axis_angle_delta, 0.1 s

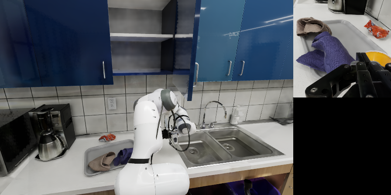R 548 -104 154, 24 93 -29, 97 -22 12, 4. Camera -364 86 751, 94 -17 -28, -18 -98 0

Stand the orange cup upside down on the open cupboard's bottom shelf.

position: 0.6 0.6 0.8; rotation: -0.86 0.42 -0.29 8.1; gripper: 4.4
